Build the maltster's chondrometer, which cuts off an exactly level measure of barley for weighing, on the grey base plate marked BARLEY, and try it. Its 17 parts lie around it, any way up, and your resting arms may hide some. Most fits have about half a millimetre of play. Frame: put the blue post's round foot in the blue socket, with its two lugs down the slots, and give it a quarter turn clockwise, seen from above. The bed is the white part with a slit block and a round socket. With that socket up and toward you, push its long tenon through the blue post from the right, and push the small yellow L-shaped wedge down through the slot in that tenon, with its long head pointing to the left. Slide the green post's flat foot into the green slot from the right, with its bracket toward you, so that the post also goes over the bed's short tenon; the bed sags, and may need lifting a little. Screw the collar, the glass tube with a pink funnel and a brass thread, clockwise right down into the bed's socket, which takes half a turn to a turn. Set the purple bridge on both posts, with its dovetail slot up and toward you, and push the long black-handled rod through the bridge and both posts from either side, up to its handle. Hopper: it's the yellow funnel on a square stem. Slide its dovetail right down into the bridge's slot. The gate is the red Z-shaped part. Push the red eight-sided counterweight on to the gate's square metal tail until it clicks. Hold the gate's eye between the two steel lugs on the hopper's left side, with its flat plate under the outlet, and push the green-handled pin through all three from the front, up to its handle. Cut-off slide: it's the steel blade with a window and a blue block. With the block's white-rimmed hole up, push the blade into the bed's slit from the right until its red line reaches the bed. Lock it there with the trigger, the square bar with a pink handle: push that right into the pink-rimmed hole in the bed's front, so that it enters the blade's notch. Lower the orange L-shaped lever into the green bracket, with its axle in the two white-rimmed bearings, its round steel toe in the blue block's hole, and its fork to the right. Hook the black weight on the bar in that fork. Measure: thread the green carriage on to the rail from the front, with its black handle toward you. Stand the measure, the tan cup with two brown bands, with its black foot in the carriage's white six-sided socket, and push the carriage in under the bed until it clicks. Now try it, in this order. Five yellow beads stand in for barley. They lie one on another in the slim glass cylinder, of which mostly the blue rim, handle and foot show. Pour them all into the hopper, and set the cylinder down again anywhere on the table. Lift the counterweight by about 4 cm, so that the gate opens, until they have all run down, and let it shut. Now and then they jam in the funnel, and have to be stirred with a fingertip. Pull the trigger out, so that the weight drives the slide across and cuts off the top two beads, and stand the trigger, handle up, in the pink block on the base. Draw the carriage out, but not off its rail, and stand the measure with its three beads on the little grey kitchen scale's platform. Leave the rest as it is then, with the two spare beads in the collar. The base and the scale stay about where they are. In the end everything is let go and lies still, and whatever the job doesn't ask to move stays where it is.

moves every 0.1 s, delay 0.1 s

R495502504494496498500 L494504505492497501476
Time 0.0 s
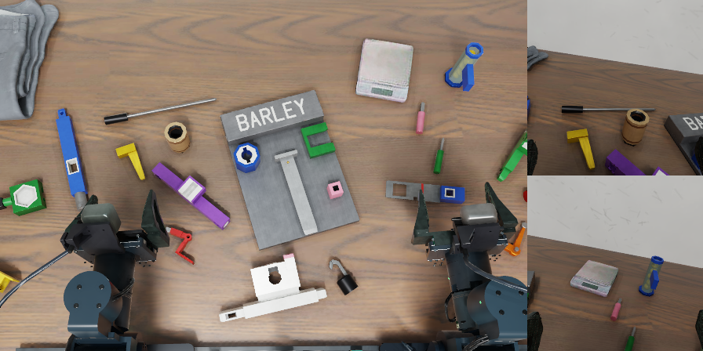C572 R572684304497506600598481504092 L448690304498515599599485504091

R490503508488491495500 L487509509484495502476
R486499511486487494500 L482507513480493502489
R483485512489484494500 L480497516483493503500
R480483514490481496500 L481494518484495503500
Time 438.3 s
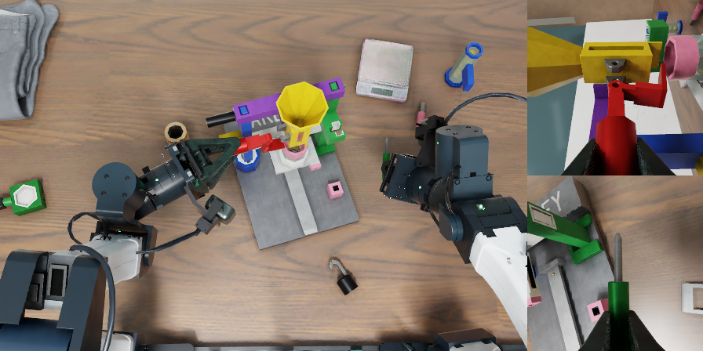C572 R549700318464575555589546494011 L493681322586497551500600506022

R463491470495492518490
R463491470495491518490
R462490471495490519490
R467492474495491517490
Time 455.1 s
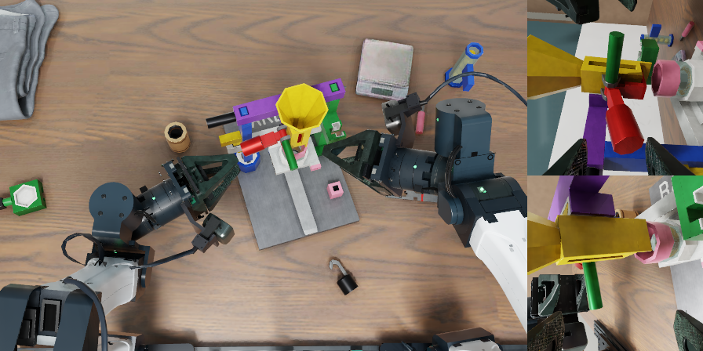C572 R530681314420550535551586495067 L494683313585500552506599489034

R532515503485517496500 L509502495478487487540
R532515503485517496500 L509503494477487487535
R532514504485517497500 L508504494476487487517
R532513505485517497500 L507504494477486488508
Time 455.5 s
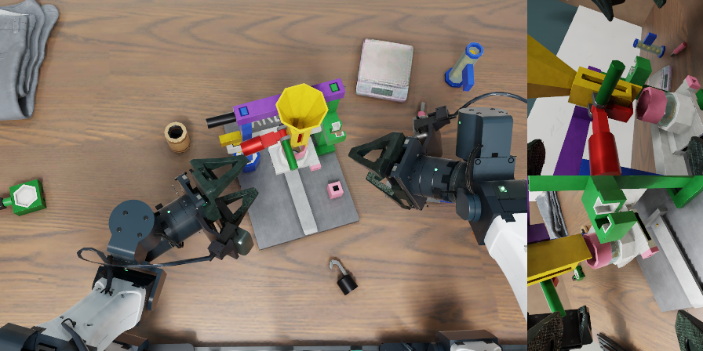C572 R542688314431562538551579465067 L499684308581505558520591465090

R532513506485517497500 L507505494477486488500
R532513508484517497500 L507508495477486488500
R533512510484517497500 L507510496477485488500
R534512510485517498500 L508515498477484489500
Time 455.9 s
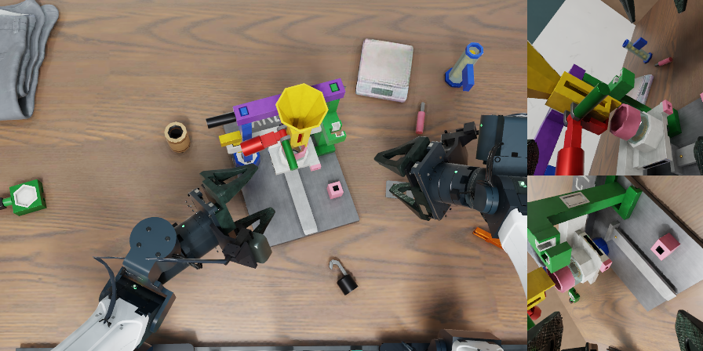C572 R553694313440571536544567440067 L504687303577511563532578446090

R534512509485517498500 L509516499477484489500
R534512508484517498500 L509518503478483490500
R534512509484516498500 L510520507479483491500
R536513509484516498500 L511517510482483492500
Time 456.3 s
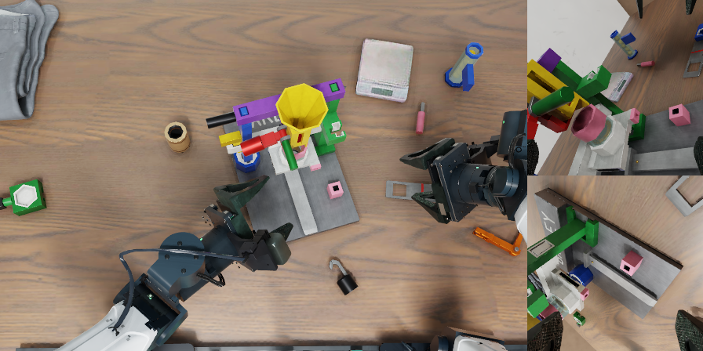C572 R562699314447578532533554423067 L509693300573520566542563435090

R536514509484517498500 L512508513487484492500
R536515508483516498500 L512498515492486492500
R537515507483516499500 L512495515494487493500
R538516507482516499500 L509494512497491495500
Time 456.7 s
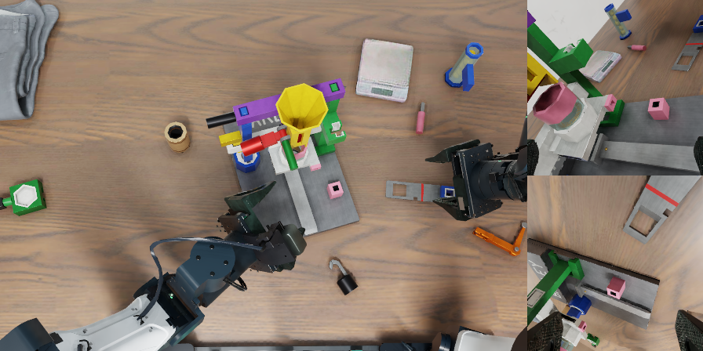C572 R575705314453585524516534407067 L513698302565526571553550432090

R538517506482516499500 L506492510499493496500
R538517506482515499500 L503492508501495498500
R536516506483514499500 L504492506502497498500
R527512506488510499500 L505492505502498499500
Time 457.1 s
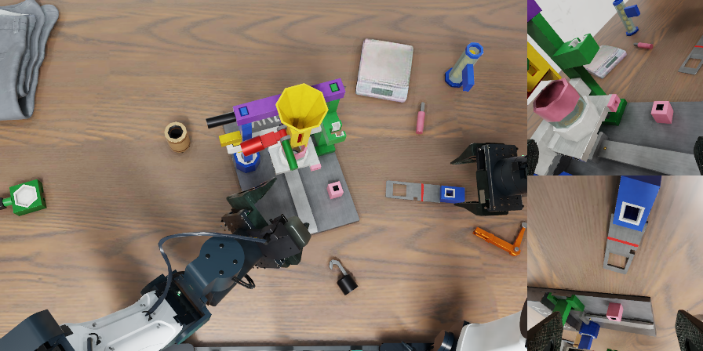C572 R585710315455588514501516401067 L513698303563526573557548433090

R523511506490508499500 L505493505
R520510505491507500500 L504494504
R520511505491507500500 L502497503
R514508504494504499500 L501498501
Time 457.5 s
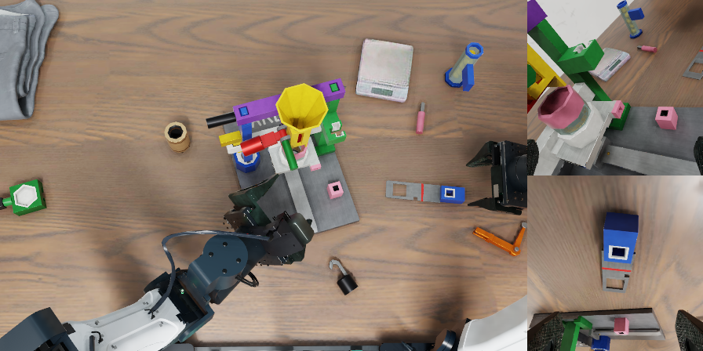C572 R591713315455589508493506400067 L514696304562525574558549435090

R511509505495503499500 L501498501
R509509505496503500500
R509511504495503500500
R507509504496502500500
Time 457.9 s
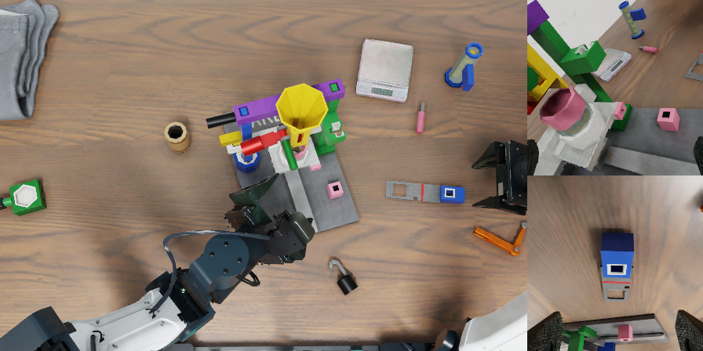C572 R594715315456589506490501401067 L514696304562525574558549435090

R503508505
R501508505
R500510505
R500510505
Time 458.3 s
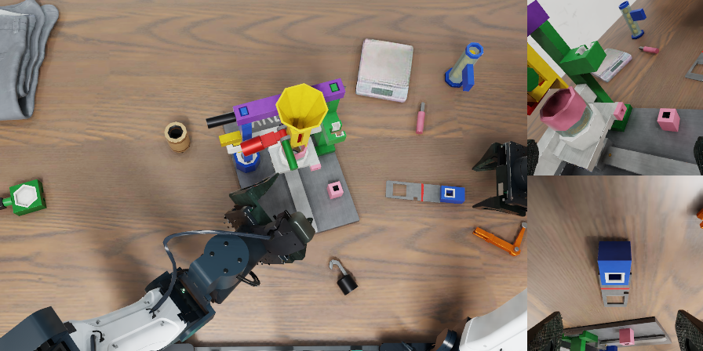C572 R594716315456590505488500401067 L514696304562525574558549435090

R499510503
R499509502
R499509501
R499509501
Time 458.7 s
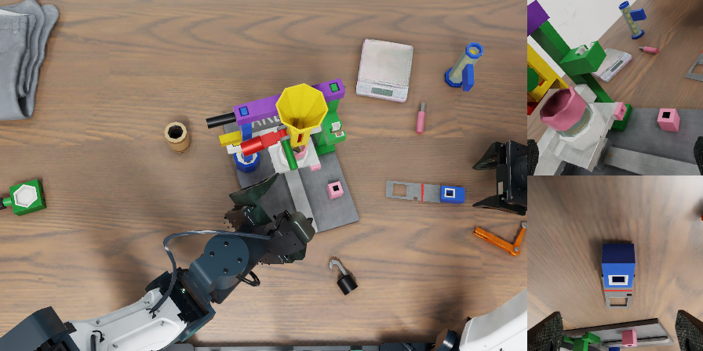C572 R594716316456590506488500401067 L514696304562525574558549435090

R499509501
R499507500
R499504500
R499502501
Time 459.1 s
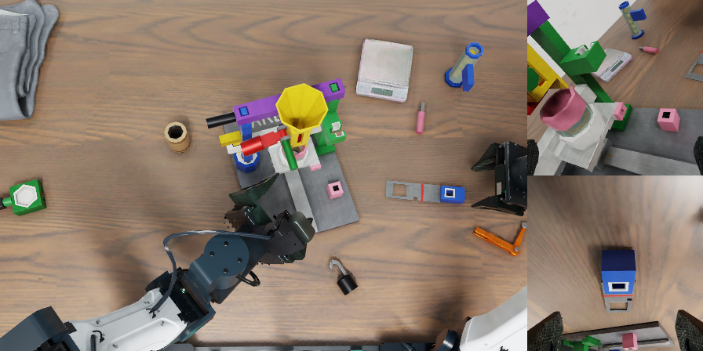C572 R594718316455589504488499401067 L514696304562525574558549435090

hold
hold
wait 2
R496508501
R493516501
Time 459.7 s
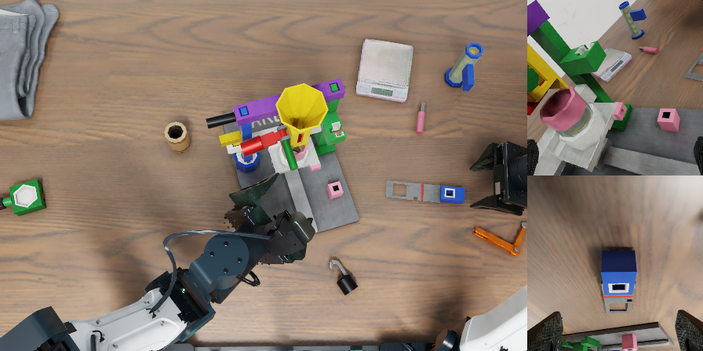C572 R594720317457590506488501401067 L514696304562525574558549435090

R489521498
R488521495497501501500
R491514495
R493510496
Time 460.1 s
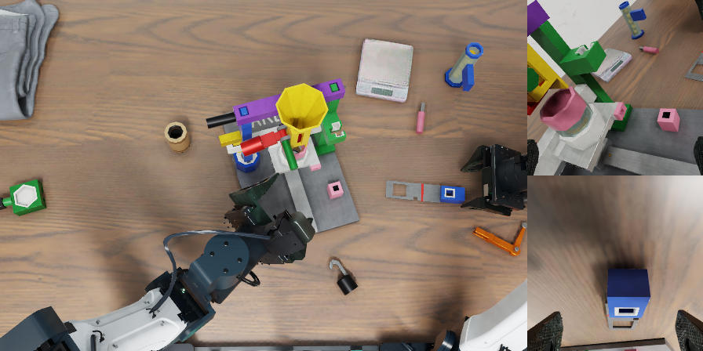C572 R591725317457590505488500401067 L514696304562525574558549435090

R494509497
R494510497
R494510496
R494510496
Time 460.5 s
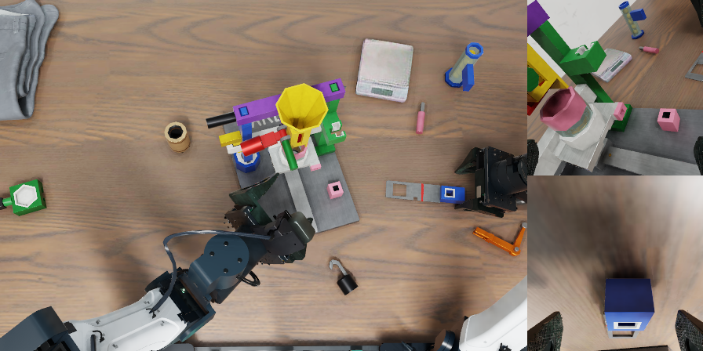C572 R590728317457590505488500401067 L514696304562525574558549435090

R495508496
R495507496
R495506496
R496505496
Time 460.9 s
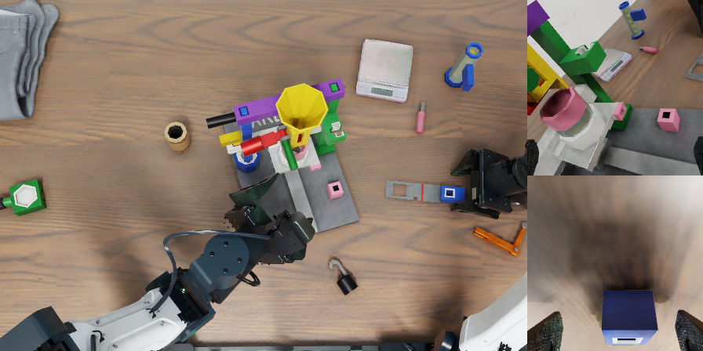C572 R589730317457590505488500401067 L514696304562525574558549435090

R497503496
R498502497
R498501497
R498501497
R498501497
R498501497
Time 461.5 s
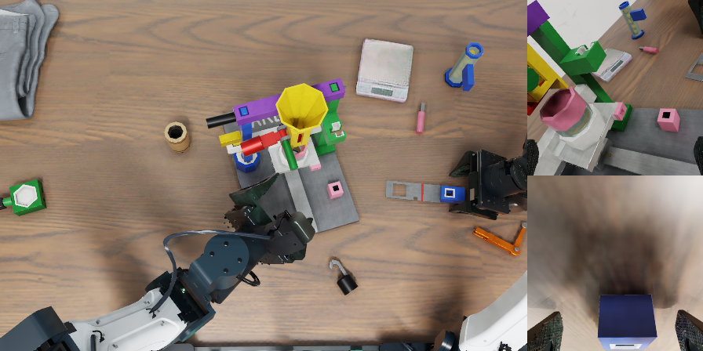C572 R589731317457590504488499401067 L514696304562525574558549435090

R498501498
hold
hold
hold
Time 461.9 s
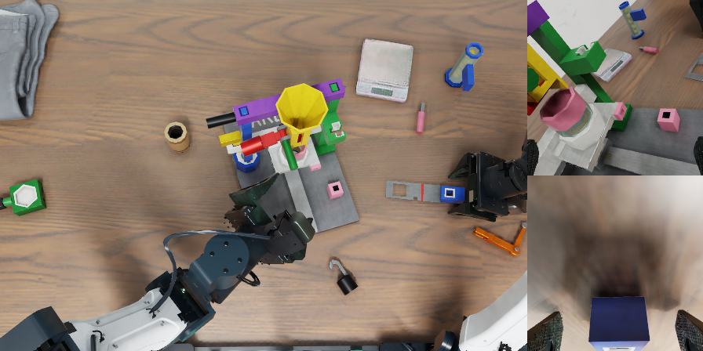C572 R589731316457590504488498401067 L514696304562525574558549435090

hold
R500499501500500500460
R500499500500500500460
R500499501500500500460
R500499501500500500472
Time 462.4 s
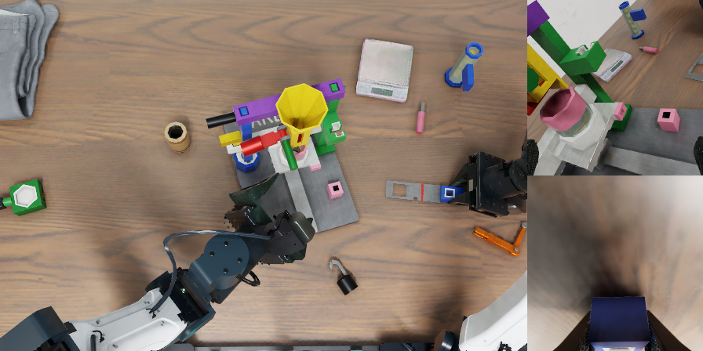C572 R589731316457590504488498401026 L514696304562525574558549435090

R500499501500500500475
R501500501501500500475
R501499502501500500475
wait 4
R497486504501498500490
R494473507501496500490
R487465517502492500490
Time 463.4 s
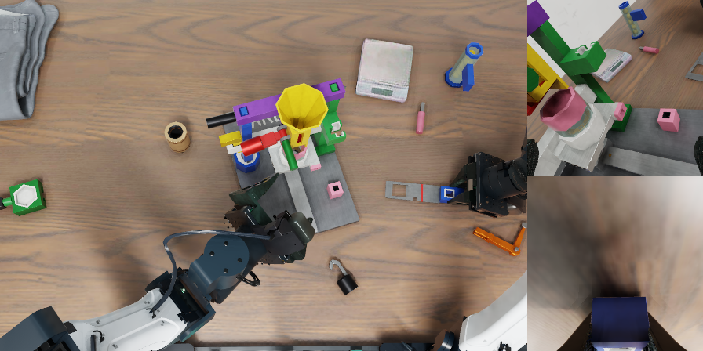C572 R587730315455589500489494401026 L514696304562525574558549435090

R483462529505489500490
R486469527507491499490
R482475527506490501490
R477478526504489502490
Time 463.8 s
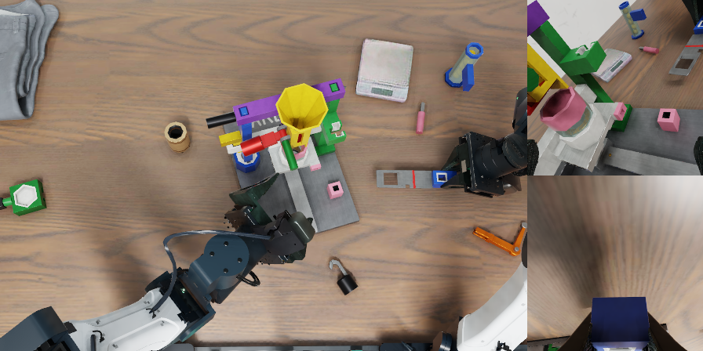C572 R580720323455589497500497400026 L514696304562525574558549435090

R475479529504487502490
R471482529503487503490
R471483528502487503490
R474485526503488503490
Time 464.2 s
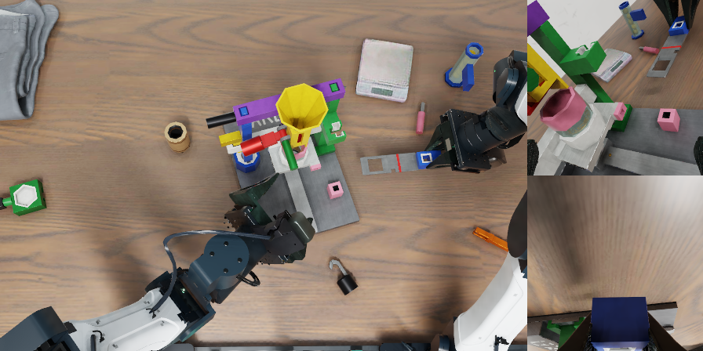C572 R572716330455589492512497401026 L514696304562525574558549435090

R474485525503489503490
R476485523503490503490
R480487520503492503490
R481489515502493503490
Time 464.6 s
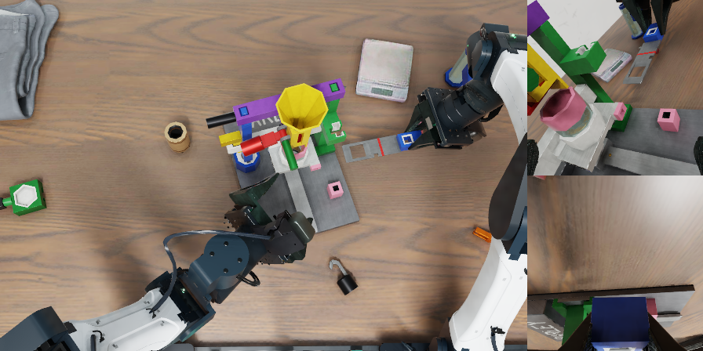C572 R563712338454588488523498403026 L514696304562525574558549435090

R483491511501495502490
R484492509502496502490
R485493506502497502490
R487493504
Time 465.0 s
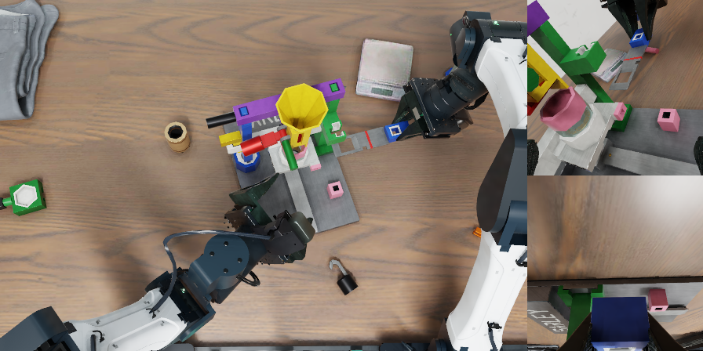C572 R559711339454587486527499404026 L514696304562525574558549435090

R488493503
R491494503
R491494503
R491494502
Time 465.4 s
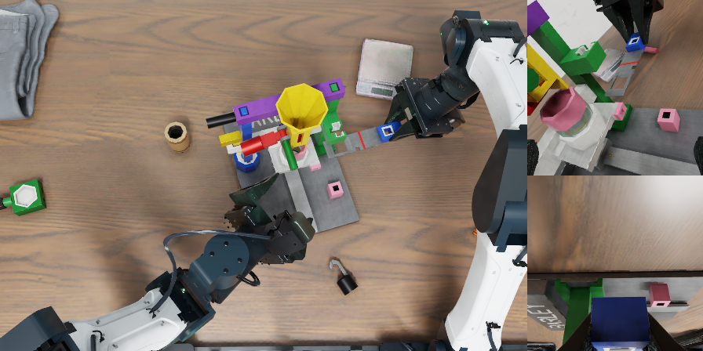C572 R556711339453587485528499404026 L514696304562525574558549435090

R489494501
R491494501
R495494500
R497494499
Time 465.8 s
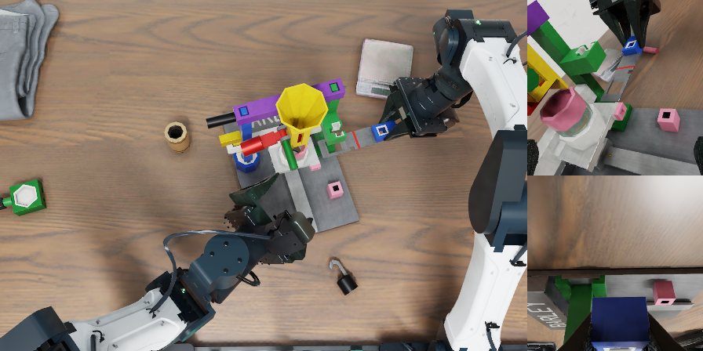C572 R554711339453587485528499404026 L514696304562525574558549435090

R498494500
R498494499
R498494499
R499494499
R499494499
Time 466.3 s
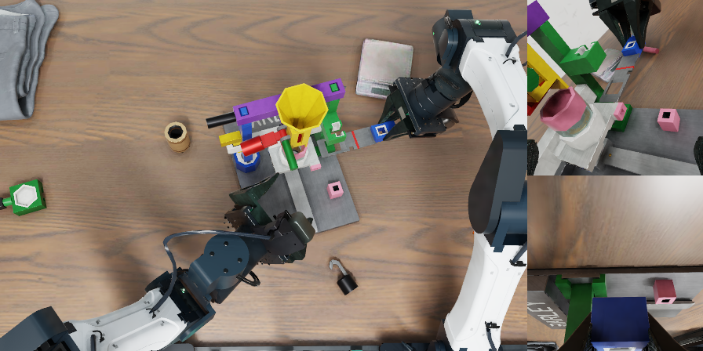C572 R554711339453587485528498404026 L514696304562525574558549435090

R499494500
R500494500
R500494501
R500496501
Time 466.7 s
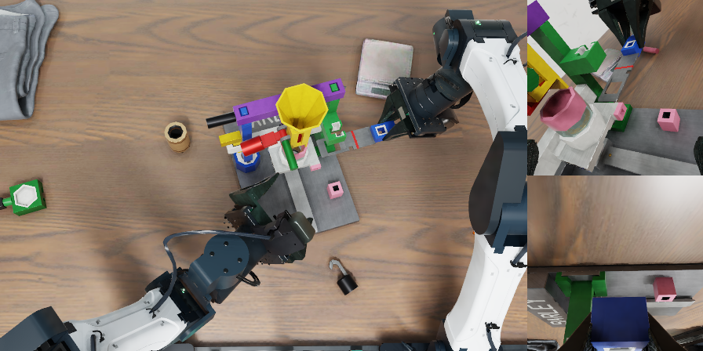C572 R554710339452587486528500404026 L514696304562525574558549435090

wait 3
R498500500
R497500500
R495499499
R494499498
R496500498
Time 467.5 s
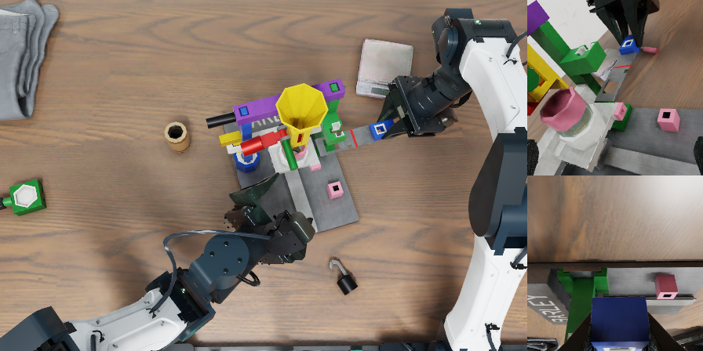C572 R553710339453587486528500404026 L514696304562525574558549435090

R498500498
R499501498
R499501498
R499501498
hold
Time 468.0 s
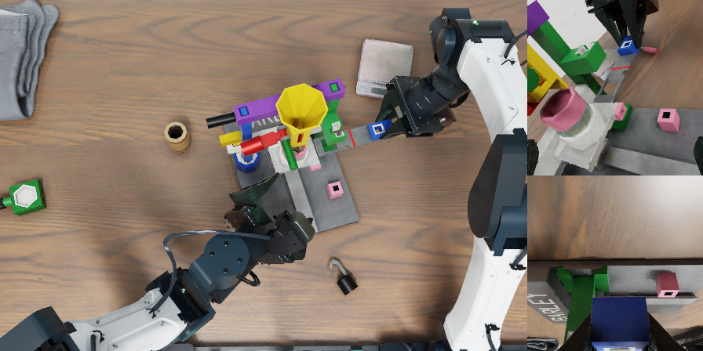C572 R552710339453587486528500404026 L514696304562525574558549435090

hold
hold
R499500499
R497500499
R496500499
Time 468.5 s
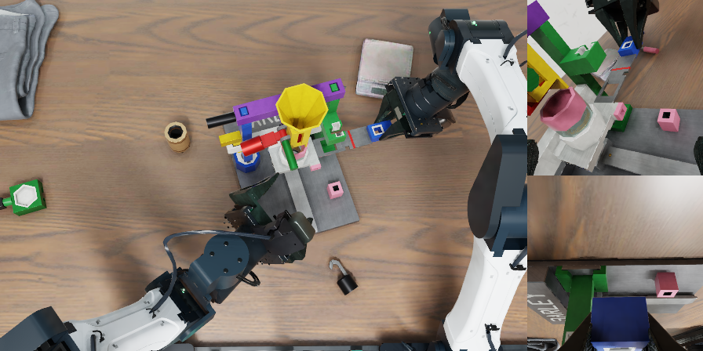C572 R552710339453587486528500404026 L514696304562525574558549435090

R496500499
R495500498
R493499498
R495499499
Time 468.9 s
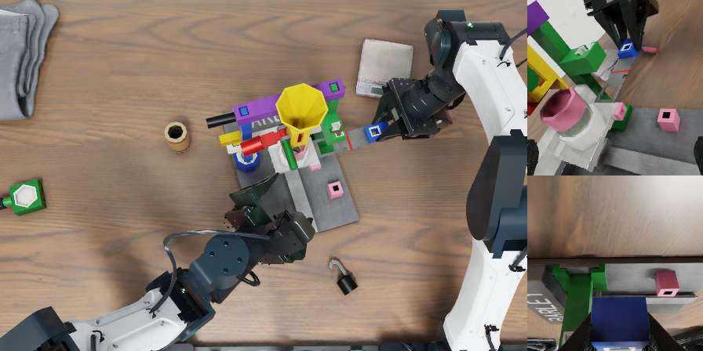C572 R550710338453587486528500404026 L514696304562525574558549435090

R497499499
hold
hold
hold
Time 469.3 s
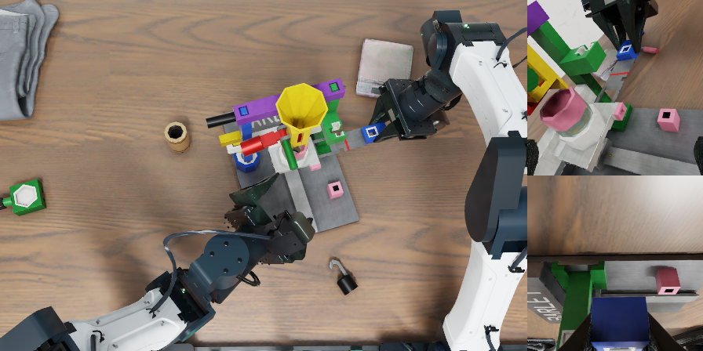C572 R550710338453587486528500404026 L514696304562525574558549435090

R495499499
R490499498
R486499496
R485500496
R486500496
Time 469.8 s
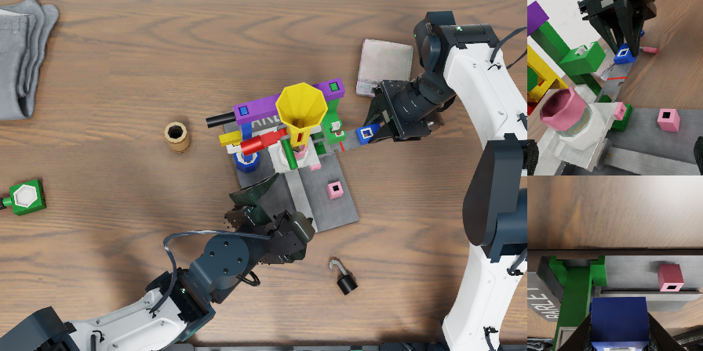C572 R546710337453587486529500404026 L514696304562525574558549435090

R486500496
R486500496
R487500496499500500490
R491500497
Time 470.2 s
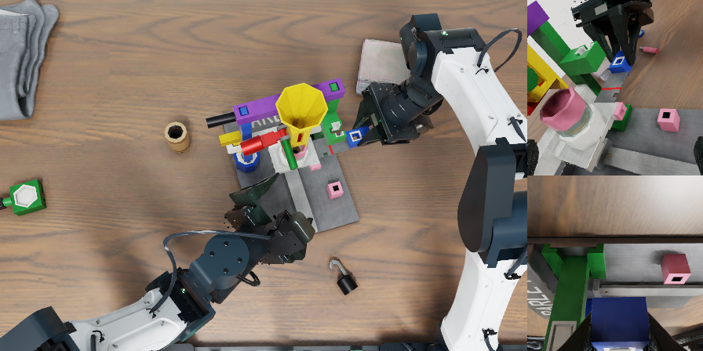C572 R541710336453587486529500404026 L514696304562525574558549435090

R493500498
R493500498
R491500497
R493500498
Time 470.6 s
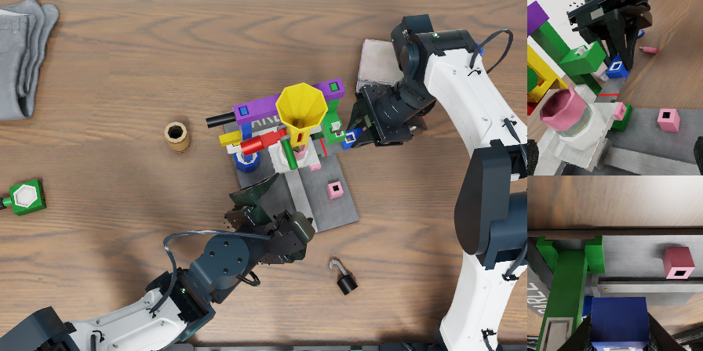C572 R539710335453587486529500404026 L514696304562525574558549435090

R495500498
R496500499
R495500499
R495501499
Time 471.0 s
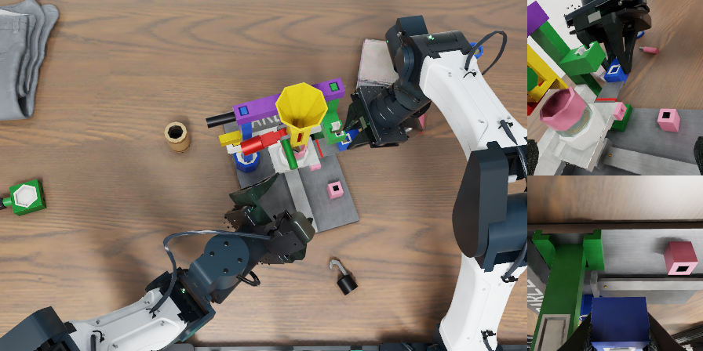C572 R537710334453587486529500404026 L514696304562525574558549435090

R496501499
R498501499
hold
hold
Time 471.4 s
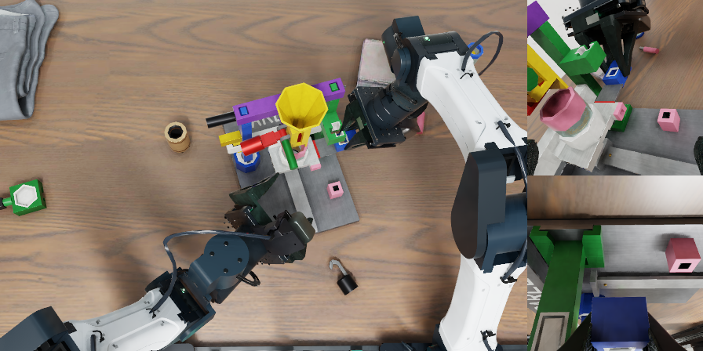C572 R537710334453587486528500404026 L514696304562525574558549435090

R500500500499500500514
R500500500499500500514
R499500501500500500511
R500501501
hold
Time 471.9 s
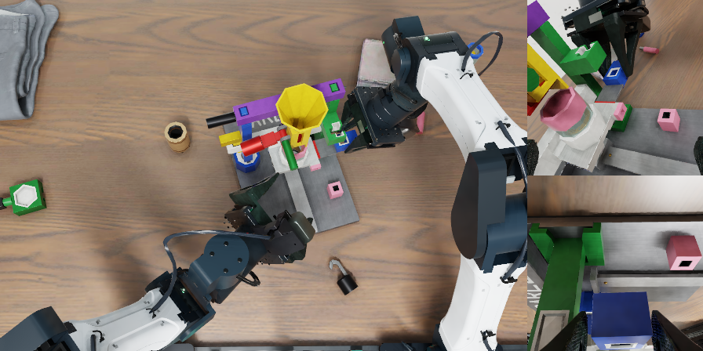C572 R536709334452587485528500404038 L514696304562525574558549435090

R502501500
R506496502
R509491503
R517477506
R522464511
R520472513504500500500
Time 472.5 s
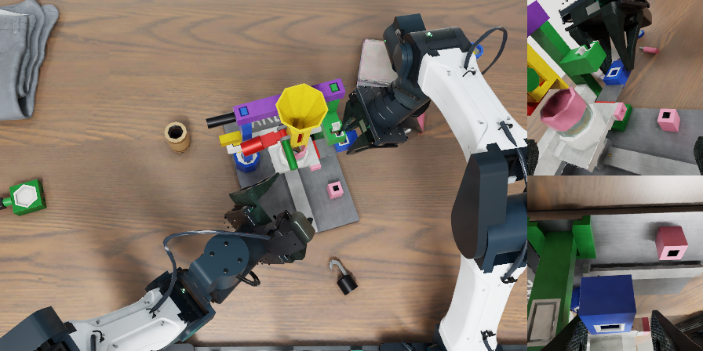C572 R539702334452586483527497404038 L514696304562525574558549435090

R513486511505499500500
R507498505503498499500
R505499503
R504499503
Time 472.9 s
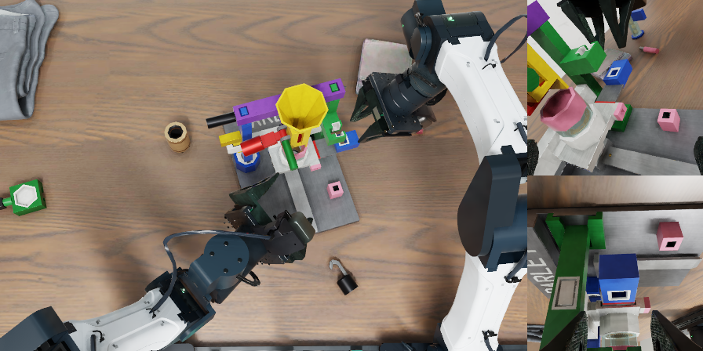C572 R541700335452586485527499404038 L514696304562525574558549435090

R505499503
R504499503
R504499502
R503500502
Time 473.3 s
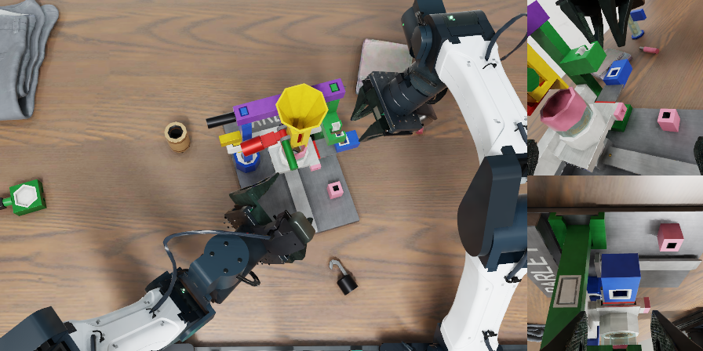C572 R541700336453587486529500404038 L514696304562525574558549435090

R502501501
hold
hold
hold
R513502502505496497517 L488503498494504498500
